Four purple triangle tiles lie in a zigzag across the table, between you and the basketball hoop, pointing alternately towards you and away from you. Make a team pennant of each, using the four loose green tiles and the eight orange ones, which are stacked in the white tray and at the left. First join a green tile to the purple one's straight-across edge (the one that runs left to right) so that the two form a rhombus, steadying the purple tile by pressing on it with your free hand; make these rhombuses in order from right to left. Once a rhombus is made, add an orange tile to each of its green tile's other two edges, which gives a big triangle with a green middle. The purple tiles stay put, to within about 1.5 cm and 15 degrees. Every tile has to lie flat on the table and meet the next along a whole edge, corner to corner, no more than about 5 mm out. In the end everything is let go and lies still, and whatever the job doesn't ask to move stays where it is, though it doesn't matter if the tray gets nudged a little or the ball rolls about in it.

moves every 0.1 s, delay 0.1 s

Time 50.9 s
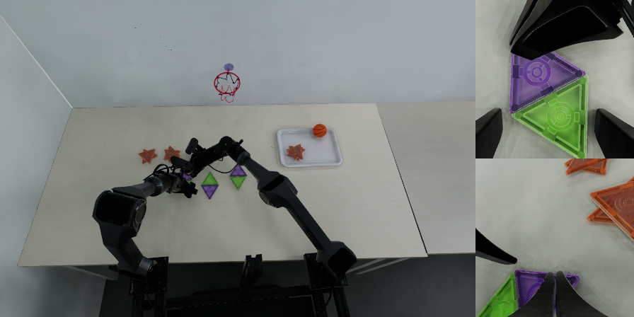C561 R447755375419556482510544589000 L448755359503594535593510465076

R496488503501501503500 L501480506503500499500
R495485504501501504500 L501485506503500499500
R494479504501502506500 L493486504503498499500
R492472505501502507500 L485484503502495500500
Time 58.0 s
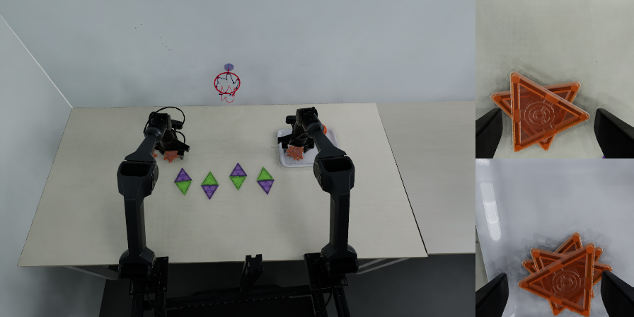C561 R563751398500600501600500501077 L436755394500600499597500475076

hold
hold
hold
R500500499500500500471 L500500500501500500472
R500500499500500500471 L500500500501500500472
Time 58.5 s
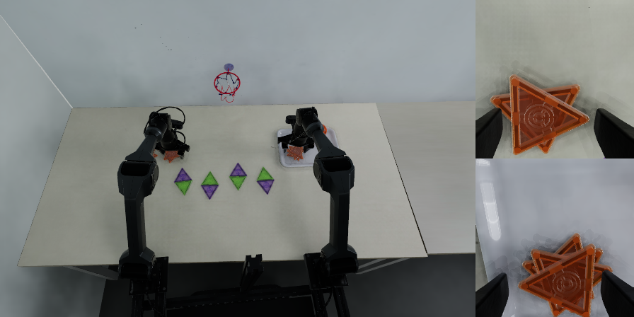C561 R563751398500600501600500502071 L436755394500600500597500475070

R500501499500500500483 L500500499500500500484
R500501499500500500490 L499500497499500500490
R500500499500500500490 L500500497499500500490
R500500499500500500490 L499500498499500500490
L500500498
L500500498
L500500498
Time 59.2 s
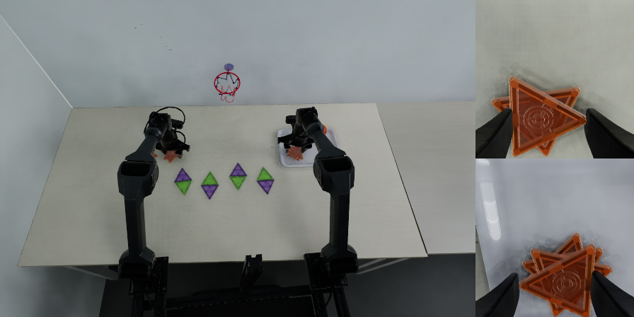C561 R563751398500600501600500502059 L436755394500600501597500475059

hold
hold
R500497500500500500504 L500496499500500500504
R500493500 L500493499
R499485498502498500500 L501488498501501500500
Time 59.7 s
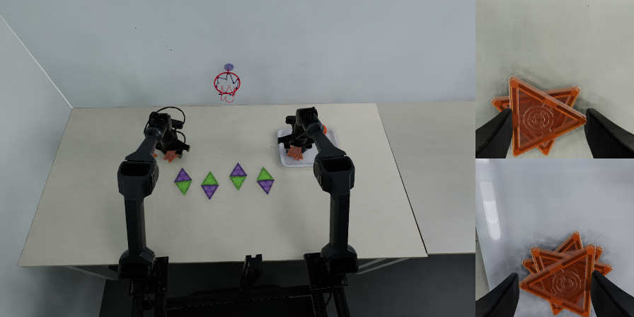C561 R563751398500600501600500502059 L436755394500600500597500475059

R498478498503497500500 L503482497502502500500
R493476494503487500500 L514482491501510500500
R488478490501477500500 L525485486499518500500
R481487483499464499500 L541491477497530500500
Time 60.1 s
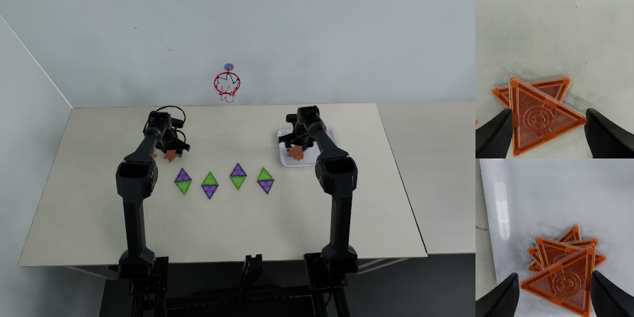C561 R563746397500600503600500509059 L438751393500600501596500471059

R476493479497455499500 L551495471496538499500
R471497476496446499500 L560497466497546499500
R469498475496441499500 L564498464497550498500
R468499474496439500500 L565498464498551498500
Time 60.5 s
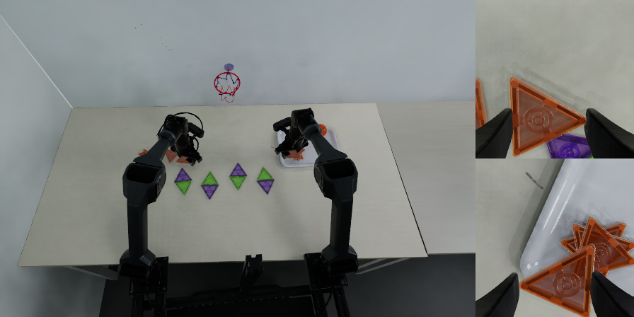C561 R556744389500600499583501556059 L455750384501600496575497434059

R469501474496438501500 L565498466499551497500
R471506476497442502500 L559501469499546497500
R473511477497446502500 L553504472499542497500
R477516483498456502500 L539507479498532498500
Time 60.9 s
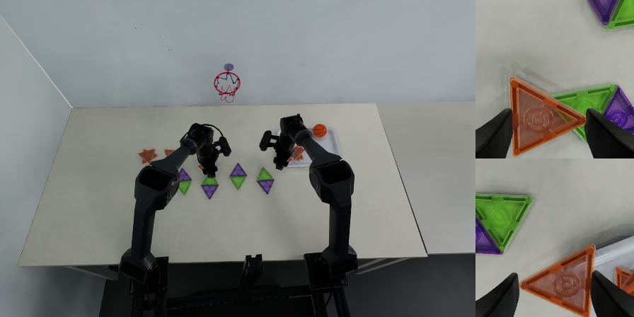C561 R546746380501600492529507595059 L476750373501600494530494405059

R481518489499464503500 L527511484497523500500
R487519496500478502500 L513514493497513501500
R492520500500488501500 L505513499498506501500
R494518502499496500500 L499509502
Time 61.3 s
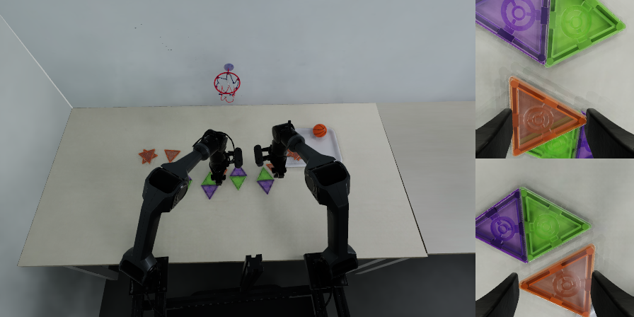C561 R541751375501599490492510599059 L485753368500600491506491401059

R494515503 L497506504
R494509503 L497503504
R493504505 L497503504
R494501506 L498503504
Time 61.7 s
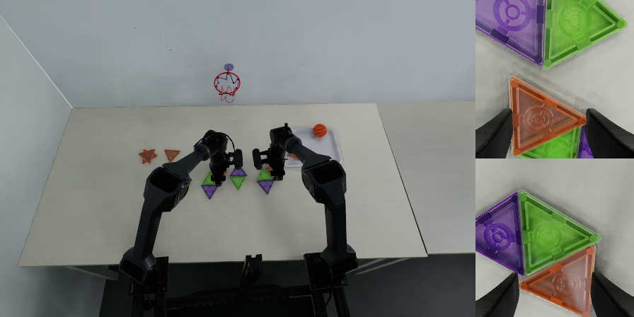C561 R540756374502599488490512599059 L485755368500599490504490401059

R495500506 L498503503
R497500506 L498503503
R497500506 L498503503
R497500504 L499503503
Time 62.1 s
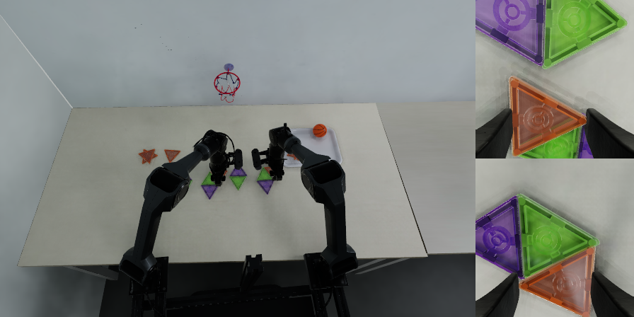C561 R540756374502599488489512599059 L485755368500599490504490401059

R498500503 L499503502
L500502501
hold
hold
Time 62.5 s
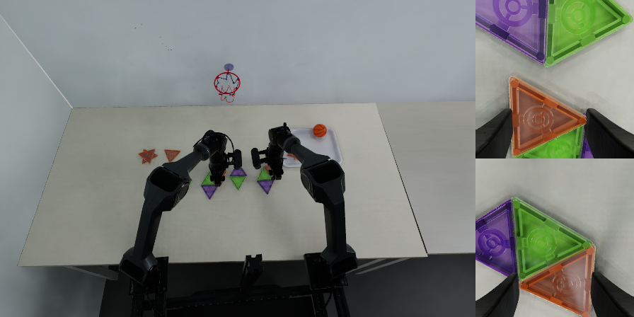C561 R539756375502599489489511599059 L484756368500599489504489401059

hold
hold
R500500500501500501514 L500499501500500500514
R500500500501500500508 L500499501500500500507
hold
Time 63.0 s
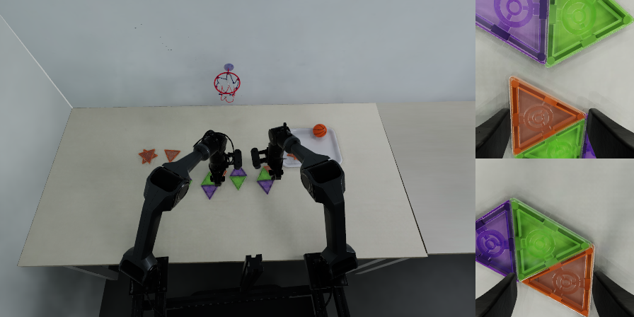C561 R539756376501599490490510599066 L484756368500599489504489401066

R501500498
R502500498
R502500498
R501499498
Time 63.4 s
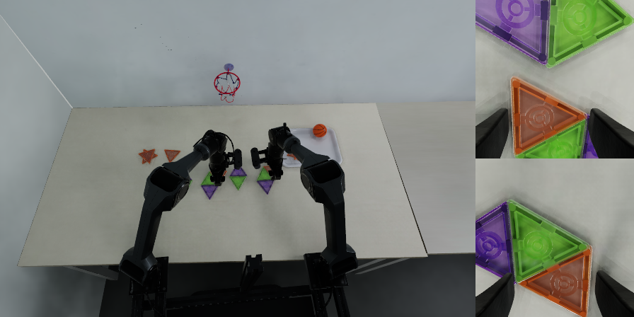C561 R539756376501599490490510599067 L485755368500599490504490401066

R501496499500499500510 L500498500500500500511
R500494500500500500510 L500496499501500500511
R500487500500500500506 L499490499501500499506
R501480500 L499483499502500498500
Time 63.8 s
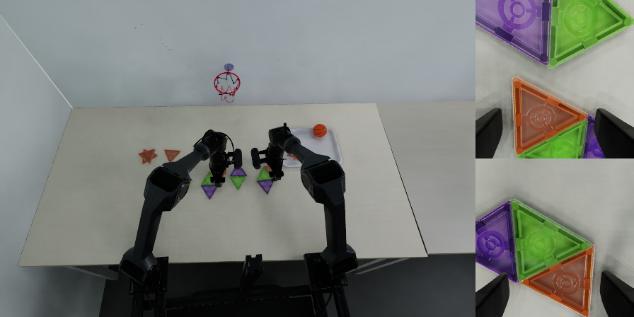C561 R539755375501599490490510599076 L485755369500600490504490401076

R502477500499502500500 L497481499503500498500
R504476501500504500500 L496482498
R512483507500515499500 L485489503
R522490513501526498500 L474494508
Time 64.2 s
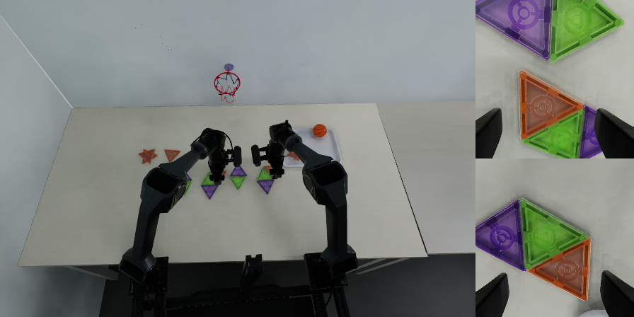C561 R539750375501600490492510599076 L484750369502600494503494400077

R534494521502541497500 L458497515500501501500
R543496526502551497500 L447498520500502501500
R549498529502559497500 L438497526501504501500
R552499530503562497500 L432497529502504501500
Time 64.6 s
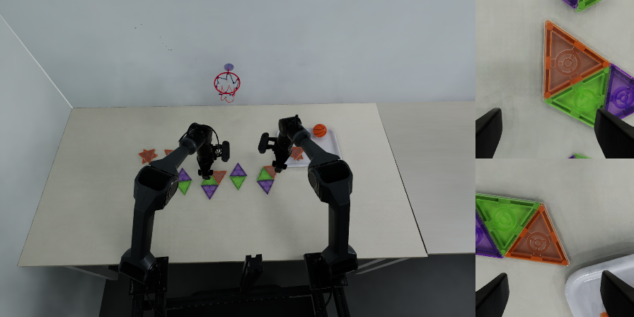C561 R547747382499600494536506593076 L471750375502600494503494400077

R550500529503560498500 L431497531503505501500
R548500527503557498500 L431497532504505501500
R540500522503547499500 L436500529504506502500
R533500517502538499500 L441502525503506502500
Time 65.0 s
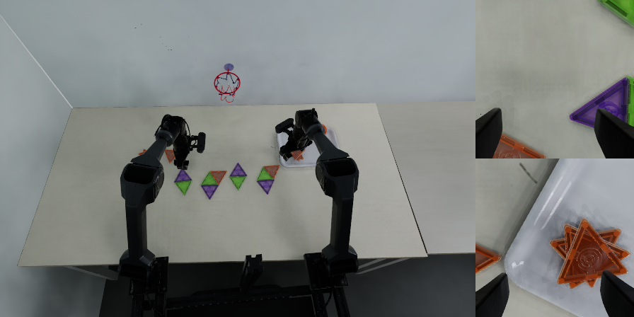C561 R562747392499600499585501552076 L448749386502600499499499400077

R521500510501523500500 L454504519502505502500
R512501505500512500500 L465504515502504501500
R507501501499504499500 L481504507
R505501501 L491503503
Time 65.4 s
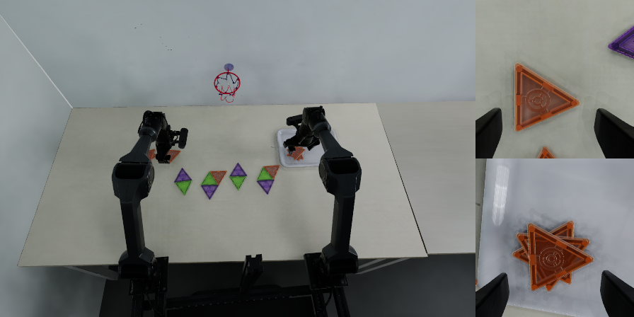C561 R567747396499600501596500529076 L432750392500600502495502400077

R505501501 L498502501
R504501500
R504501500
R504500500
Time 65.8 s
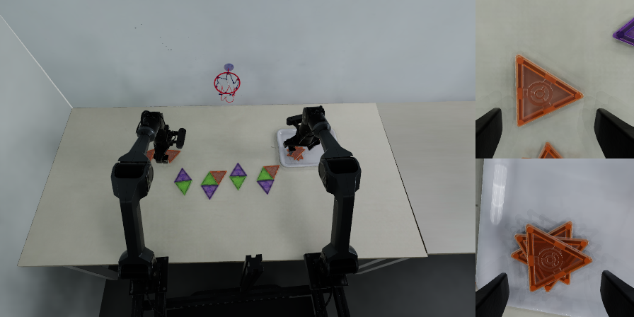C561 R567747396500600501596500528076 L431751392500600502494502400077

R503500500
hold
hold
hold
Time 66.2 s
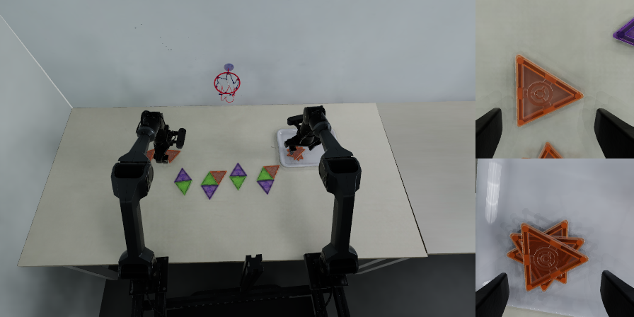C561 R568747396500600500596500528076 L431751392500600502494502400077

hold
R499502502 L502503500499500500500
R499505503 L504506499
R500511505 L507511499
R500515507 L510516499499501500500
R499515507 L509517498
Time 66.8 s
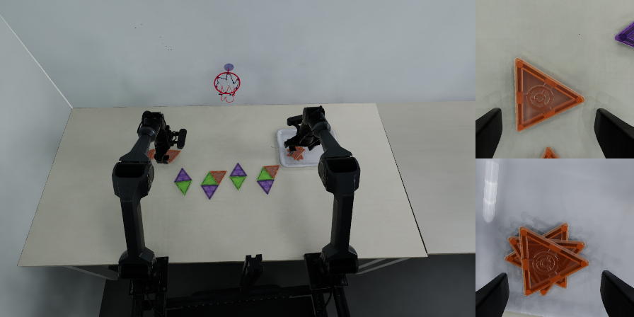C561 R568749397500600499596500528076 L432752393500600502493502400077

R499513506 L507516497
R499507506 L504511497
R499503506503500501500 L503506498
R499500505503500501500 L502503497
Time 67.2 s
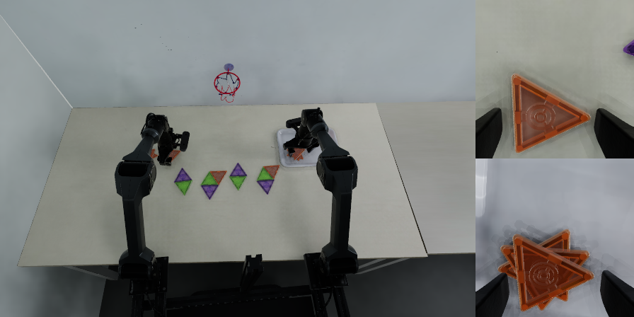C561 R568753397500600497596500528076 L433756393500600501491501400077

R499499504 L502502497
R499500503 L502502497
R499500502 L502502497
L501502498
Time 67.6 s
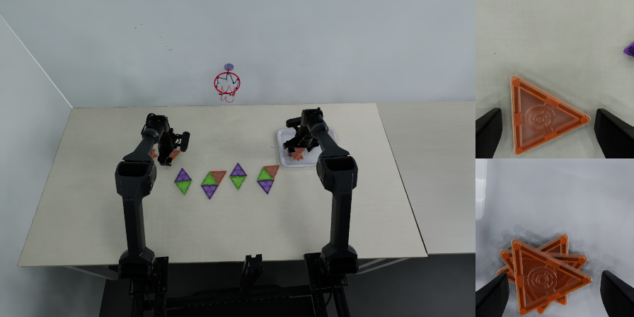C561 R568753398500600499596500528076 L434757393500600501492501400077

hold
hold
R499498500
R499498500
